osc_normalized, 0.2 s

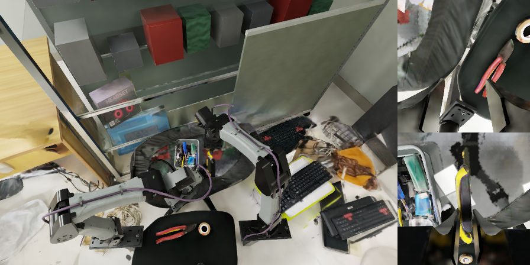R 336 -102 523, 34 -3 -94, -15 -99 -3, 17. L 109 55 532, 22 -29 -93, -83 -56 -2, 56. Camera -150 -11 1383, 56 -4 -83, -5 -100 1

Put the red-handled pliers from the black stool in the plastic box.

[0.037, 0.181, 0.001, 0.000, -0.001, 0.039, 1.00, -0.159, 0.014, -0.005, -0.002, -0.001, -0.147, -0.37]
